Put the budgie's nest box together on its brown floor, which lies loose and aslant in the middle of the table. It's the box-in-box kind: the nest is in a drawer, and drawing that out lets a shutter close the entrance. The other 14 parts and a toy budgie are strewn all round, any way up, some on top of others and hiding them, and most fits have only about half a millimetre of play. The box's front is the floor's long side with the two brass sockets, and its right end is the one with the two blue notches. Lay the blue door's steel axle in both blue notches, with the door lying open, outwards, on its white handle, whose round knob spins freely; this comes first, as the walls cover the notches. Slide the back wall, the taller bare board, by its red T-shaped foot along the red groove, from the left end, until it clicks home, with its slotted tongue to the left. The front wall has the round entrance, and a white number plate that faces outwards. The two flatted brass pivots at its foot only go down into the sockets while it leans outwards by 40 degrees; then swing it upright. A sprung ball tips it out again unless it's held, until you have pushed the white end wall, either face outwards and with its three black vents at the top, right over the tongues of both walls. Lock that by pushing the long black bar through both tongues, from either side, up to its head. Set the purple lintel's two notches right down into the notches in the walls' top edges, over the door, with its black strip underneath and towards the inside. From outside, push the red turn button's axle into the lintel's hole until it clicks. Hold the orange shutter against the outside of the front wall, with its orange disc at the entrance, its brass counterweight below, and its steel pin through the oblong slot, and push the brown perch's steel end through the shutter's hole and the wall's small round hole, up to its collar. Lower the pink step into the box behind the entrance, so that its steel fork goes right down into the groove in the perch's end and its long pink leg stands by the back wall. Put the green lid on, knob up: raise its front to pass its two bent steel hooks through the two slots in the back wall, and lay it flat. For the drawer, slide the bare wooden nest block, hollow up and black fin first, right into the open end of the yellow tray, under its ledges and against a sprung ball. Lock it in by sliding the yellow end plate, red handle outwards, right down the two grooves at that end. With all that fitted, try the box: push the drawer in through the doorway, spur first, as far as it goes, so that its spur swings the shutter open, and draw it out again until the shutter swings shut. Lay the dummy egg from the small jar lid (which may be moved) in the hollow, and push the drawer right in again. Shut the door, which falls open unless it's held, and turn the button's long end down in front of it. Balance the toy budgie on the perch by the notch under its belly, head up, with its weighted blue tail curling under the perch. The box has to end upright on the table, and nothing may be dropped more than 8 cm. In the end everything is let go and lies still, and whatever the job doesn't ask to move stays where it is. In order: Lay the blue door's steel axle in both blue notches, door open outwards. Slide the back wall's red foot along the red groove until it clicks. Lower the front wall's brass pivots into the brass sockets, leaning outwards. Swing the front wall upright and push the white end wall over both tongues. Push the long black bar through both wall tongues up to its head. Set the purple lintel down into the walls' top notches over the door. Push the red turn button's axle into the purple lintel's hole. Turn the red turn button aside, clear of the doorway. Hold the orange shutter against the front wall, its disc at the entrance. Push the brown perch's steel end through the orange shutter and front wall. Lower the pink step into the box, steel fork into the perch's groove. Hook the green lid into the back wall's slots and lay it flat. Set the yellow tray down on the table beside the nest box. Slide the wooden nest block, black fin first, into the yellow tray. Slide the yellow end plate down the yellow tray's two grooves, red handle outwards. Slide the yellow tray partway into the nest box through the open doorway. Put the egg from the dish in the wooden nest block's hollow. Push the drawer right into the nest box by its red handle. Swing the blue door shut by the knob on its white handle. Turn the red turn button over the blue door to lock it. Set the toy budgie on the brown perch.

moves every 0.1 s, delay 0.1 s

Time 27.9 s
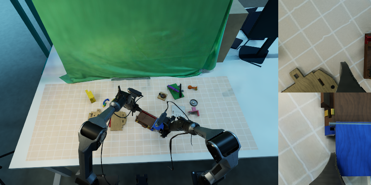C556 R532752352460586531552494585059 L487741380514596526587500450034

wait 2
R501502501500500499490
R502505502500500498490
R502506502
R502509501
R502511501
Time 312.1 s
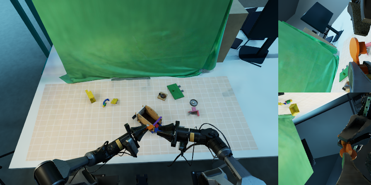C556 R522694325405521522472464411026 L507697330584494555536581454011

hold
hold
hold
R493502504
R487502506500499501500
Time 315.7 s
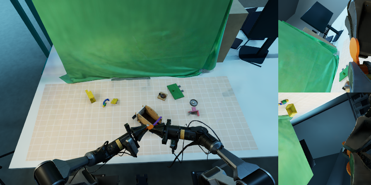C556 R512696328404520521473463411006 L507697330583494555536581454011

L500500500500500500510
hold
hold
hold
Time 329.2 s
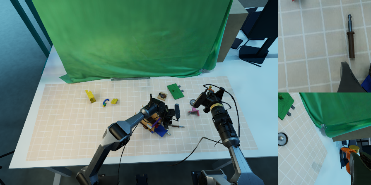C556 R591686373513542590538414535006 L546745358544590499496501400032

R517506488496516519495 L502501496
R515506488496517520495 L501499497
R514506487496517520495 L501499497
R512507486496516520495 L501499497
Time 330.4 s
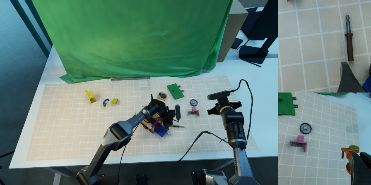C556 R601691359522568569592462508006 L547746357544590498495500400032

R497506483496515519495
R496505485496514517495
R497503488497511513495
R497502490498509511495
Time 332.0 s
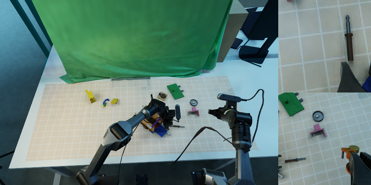C556 R599693349513582556598498480006 L547746357544590498495500400032

L504514500499500496500
L506519501499500496500
L507519502500499497500
L505518504
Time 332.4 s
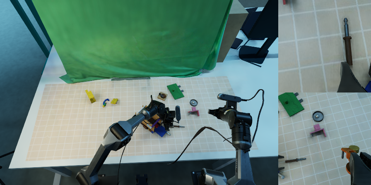C556 R599693349513582556598498479006 L549748356548588497494499400032

L503518503
L504517502
L505516501
L504513501
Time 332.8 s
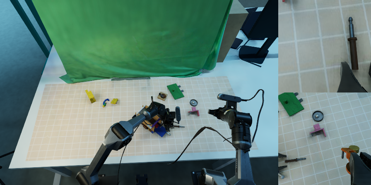C556 R599694349513582556598498479006 L550752357548588497495499400032

L505511501
L506510502
L506509503
L505507502
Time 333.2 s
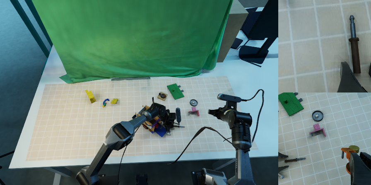C556 R599694348513582556598498479006 L551755356547588496495499400032

L503505502
L503504503
L503504503
L502504503
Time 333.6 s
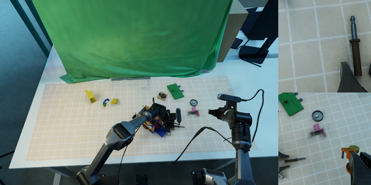C556 R599694348513582556598498479006 L551755356547588496495499400032

L501504502
L501502501
hold
hold
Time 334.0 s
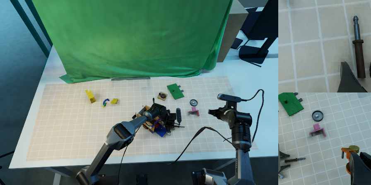C556 R599694348513582556598498479006 L551756357548588497495499400032

hold
hold
L500500500500500499468
L500500500500500499468
L500501500500500500482
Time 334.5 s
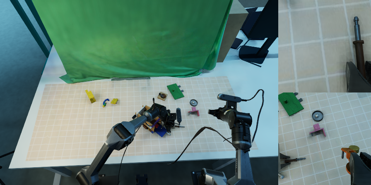C556 R599694348513582556598498479006 L552756357548587497496500400013

L498501499499500500493
L498501499499500501493
L498502499500500501493
L498501500
L498501500
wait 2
R498491501502499499495 L500491500
R497482502503497499495 L501482500501499499493
R491472504505492496495 L501472500
R485466505505487494495 L503463500502498498493
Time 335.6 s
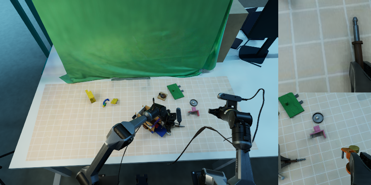C556 R599691349514580558598498480006 L552755357549587498496500400008

R479471504504484493495 L499457501501497498493
R477477504503482492495 L495452502501497498493
R480484502501485493495 L494457503501497498493
R482488502501485493495 L487458505500496497493
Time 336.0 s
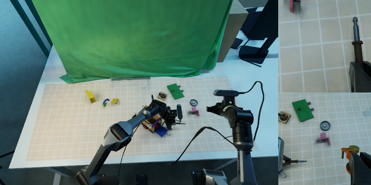C556 R592683352509576564600491496006 L551743357549587499498500400008

R483490502500486493495 L480459507499494497493
R482491503500485493495 L475459508497493497493
R486493502500489495495 L481471506497494498493
R486495502499489495495 L479474502496494498493
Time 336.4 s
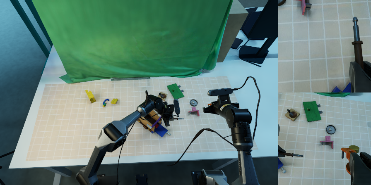C556 R587679352504574567598485511006 L545731359552586502503500400008

R484497503499487494495 L475474500496494498492
R481496505499485493495 L470470500495493497492
R479497505499484492495 L466469500495491496492
R478497506499483492495 L463471499494490496492
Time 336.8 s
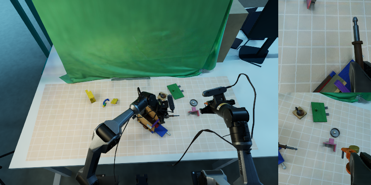C556 R582678353499574567595479524006 L537723358553585502510496401008

R480498505500485492495 L466475498494491496492
R479499505500484492495 L466478495494492496492
R476500505500483492495 L463481493493491496492
R478499506500485493495 L467484493494492496492
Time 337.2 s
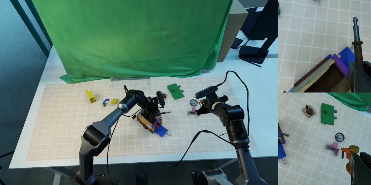C556 R575678354494574567587472540006 L524716357555583503520490402008

R477499507500484493495 L466486491493492496492
R475500508501483492495 L464489489492491495492
R478500507501485493495 L468491489493492496492
R476501507501484493495 L468495488492491495492
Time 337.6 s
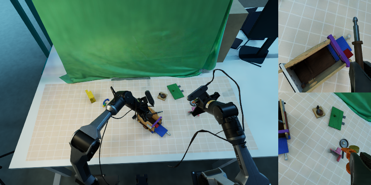C556 R567679356488575565576465555006 L512712354558581503530482406008

R474501507501483492495 L466499486491490495492
R476501506501485493495 L471501487492492495492
R474503506501485493495 L472506488490491494492
R472504507501483492495 L471511487488490493492
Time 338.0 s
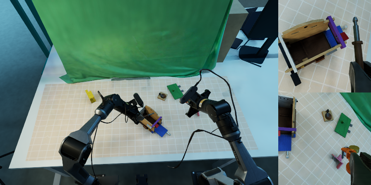C556 R559681357483576562563460566006 L501713350561579502539472412008

R475503506502485493495 L476510488490491494492
R472505506502484492495 L477514489489490493492
R468507506502482492495 L477519489487489492492
R475505506501486493495 L483515492490491493492
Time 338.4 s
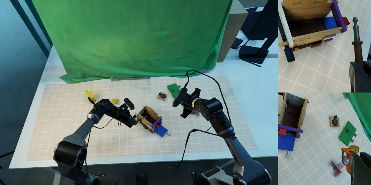C556 R551683358478577560547455576006 L492719345566575499547459422008

R472508505501484493495 L485518495490490492492
R467510505501482492495 L485523496488489490492
R473507504501486494495 L488518498491491492492
R472509503501486494495 L489524500491491492492
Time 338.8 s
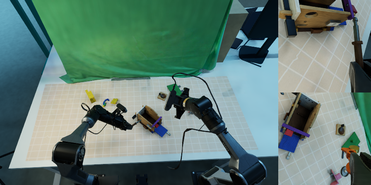C556 R543687359475579556532452582006 L487725342571570498551447432008

R469511503501485493495 L489529500490490492492
R472509503502485494495 L490528501491490493492
R469513502501484493495 L491531501493491494492
R466515501501483492495 L492535502495492494492
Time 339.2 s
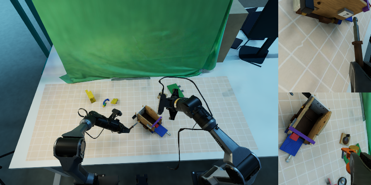C556 R534691359472581552515450586006 L483734340577564498553435445008

R470513500501485494495 L493530502496493495492
R470515500501485494495 L495525501498495496492
R468517499502484493495 L497521500499497497492
R470516499502485494495 L498518500
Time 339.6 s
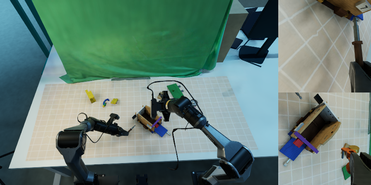C556 R523698358470583547494450586006 L480745340580560501553430452008

R469519498501485494495 L499511501
R468521497501484494495 L499505502
R470519497501485494495 L500501502
R470522496501484494495
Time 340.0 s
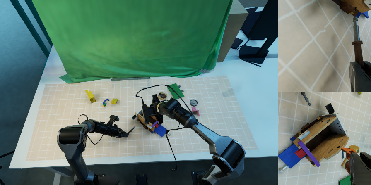C556 R514705357468585542476450583006 L480749339580560501553430453008

R469524495502484494495
R474520495502487495495
R476521495501487495495
R478523495501487495495
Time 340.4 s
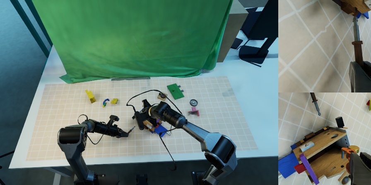C556 R505713355468587537460452578006 L480749340580560501553430453008

R478526495501487494495
R478527494501487495495
R480528494500488495495
R482529495500488495495
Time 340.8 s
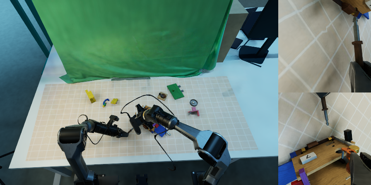C556 R500721353468588534449454572006 L480749340580559502553429453008

R486531496500489495495
R489530496500490496495
R493522497500493498495
R496519498500495498495
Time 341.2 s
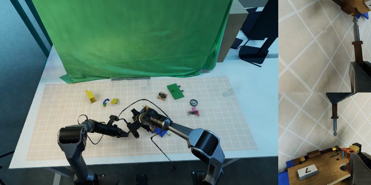C556 R495731352469590531438456565006 L480749340581559502553429453008

R499517500500496499495
R500517501499497499495
R500514501499497499495
R501512501
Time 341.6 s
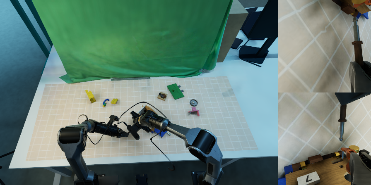C556 R494736352469590530434457561006 L480749340581559501553429453008

R503510502
R505510502
R505510503
R505510503499500499495
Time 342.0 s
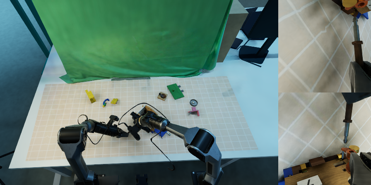C556 R495740352469590530432457560006 L480749340581559501553429453008

R504508502
R503505501
R502503500
R502502500
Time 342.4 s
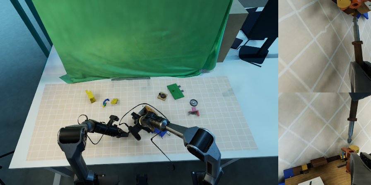C556 R495741353469590530432457560006 L480749340581559501553429453008

R502502501
R502502500
R502502500
hold
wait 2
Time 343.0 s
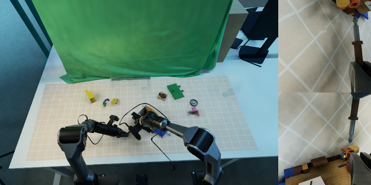C556 R496742353469591529432457560006 L480749340581559501553429453008

hold
R503500502
R505500503
R505500503
R505499503
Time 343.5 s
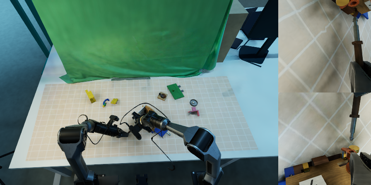C556 R497742354469591529432458560006 L480749340581559501553429453008

R504498504
R503498503
R501498502
R500497501
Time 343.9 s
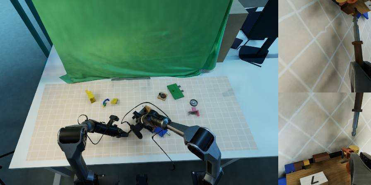C556 R498742355470591529432458560006 L480749340581559501553429453008

R499497500
R499497500
R499497500
R499497500
R499498500
R500498500
R500498500
R499498500
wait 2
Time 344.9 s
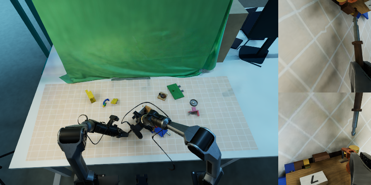C556 R498742355470591529432458560006 L480749340581559501553429453008

hold
R501499502501501500495
R501498503
R503499505
R505499506
R507499508
R506499507
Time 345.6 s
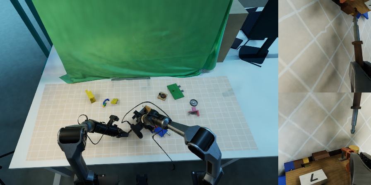C556 R498742355470591529433458561006 L480749340581559501553429453008

R503500505
R501500503
hold
hold
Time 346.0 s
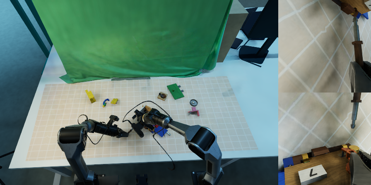C556 R500742357470591530433458561006 L480749340581559501553429453008

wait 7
R501502500
R501502500500500501495
R502502501
R503502501
R504503500
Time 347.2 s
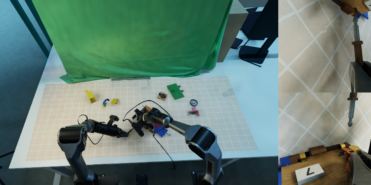C556 R500741358469590530433457561006 L480749340581559501553429453008

R503503499
R502503498
R502503498
R502503498
R502502498
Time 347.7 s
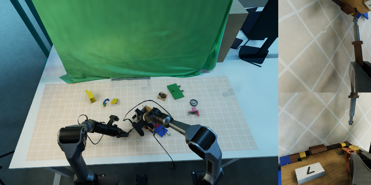C556 R500742358469590530433457561006 L480749340581559501553429453008

hold
hold
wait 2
L504500505
L508499509
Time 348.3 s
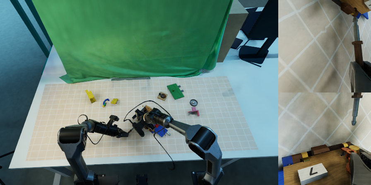C556 R501742358469590530433457561006 L480749340581559501553429453008

L509499511500499501492
L509499508
L508501507
L507502507
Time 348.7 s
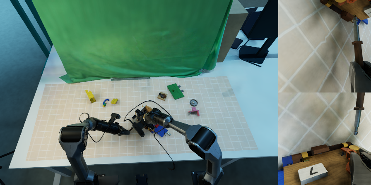C556 R501742358469590530433457561006 L482748343581559502553429453008

L507502507499499500492
L507501507
L507501507
L506501505
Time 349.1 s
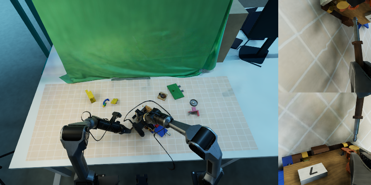C556 R501742358469590530433457561006 L484748345581558502553429453008

L504501502
L503502501
L502502501
L502502501
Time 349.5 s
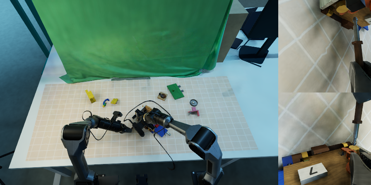C556 R501742358469590530433457561006 L485748346581558502552428454008

L501501501
hold
hold
hold
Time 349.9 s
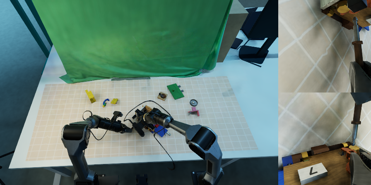C556 R501742358469590530433457561006 L485748346581559502553429454008

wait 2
L502500501501500500492
L505500502502500499492
L506500504
L505500505
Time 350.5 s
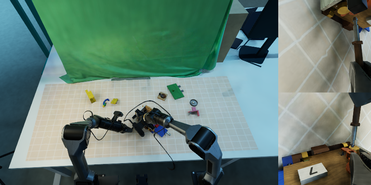C556 R501742358469590530433457561006 L486748347581559503553429454008

L503500503
hold
hold
hold
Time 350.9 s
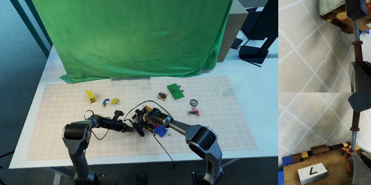C556 R501742358469590530433457561006 L487748348581558503553429453008

hold
L501501501
L502501502
L503501503
L503500504
L504500504
L504500504
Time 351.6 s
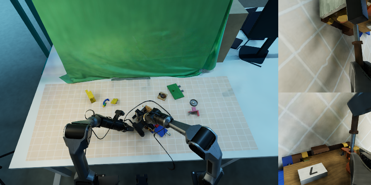C556 R501742358469590530433457561006 L488749349581558503552429453008

L504499504
L504499504
L504499503
L504499503
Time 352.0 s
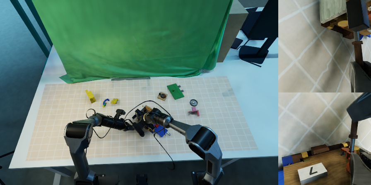C556 R501742358469590530433457561006 L489749350581558503553430452008

L504499504
L504499504
L503500503
L502500501
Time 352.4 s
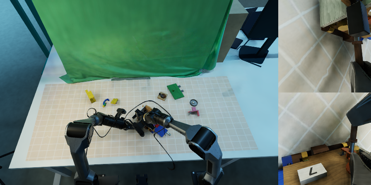C556 R501742358469590530433457561006 L490749351581558503553430452008

hold
hold
hold
R500500500500500500514
R500500500500500500511
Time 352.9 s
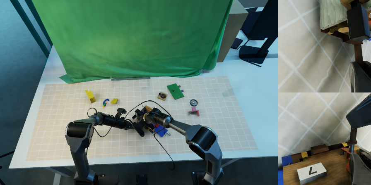C556 R501742358469590530433457561006 L490749352581558503553429453008

R500500500500500500507
hold
hold
hold
